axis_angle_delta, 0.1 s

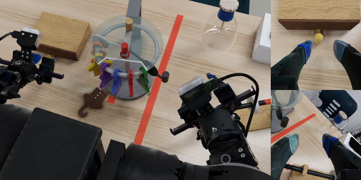R 292 -99 213, 85 41 -33, 53 -69 49, 35. L 327 292 48, 74 1 -67, 3 -100 1, 35. Camera -49 -77 800, 43 14 -89, 31 -95 0

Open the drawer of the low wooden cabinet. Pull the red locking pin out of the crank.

right position: 0.4 3.0 1.2; rotation: 0.98 0.21 -0.01 10.0; gripper: 3.4
left position: 0.0 0.6 0.0; rotation: 0.92 0.40 -0.06 1.2; gripper: 3.6
